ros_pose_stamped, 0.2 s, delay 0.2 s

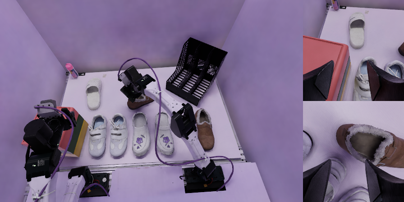R 432 54 141, 39 43 -81, 76 -65 2, 57. L 243 333 311, 96 12 -24, 13 -99 0, 56. Camera -100 -49 924, 53 0 -85, -5 -100 -3
right_pose: {position: {x: 0.4317, y: 0.0537, z: 0.1406}, orientation: {x: -0.864, y: -0.399, z: -0.282, w: 0.119}}
right_gripper: {position: 0.0568}
left_pose: {position: {x: 0.2433, y: 0.3331, z: 0.3114}, orientation: {x: -0.785, y: -0.049, z: -0.616, w: 0.041}}
left_gripper: {position: 0.0562}

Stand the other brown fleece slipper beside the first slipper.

right_pose: {position: {x: 0.4326, y: 0.0540, z: 0.1384}, orientation: {x: -0.866, y: -0.397, z: -0.280, w: 0.118}}
right_gripper: {position: 0.0561}
left_pose: {position: {x: 0.2428, y: 0.3341, z: 0.3100}, orientation: {x: -0.786, y: -0.052, z: -0.615, w: 0.044}}
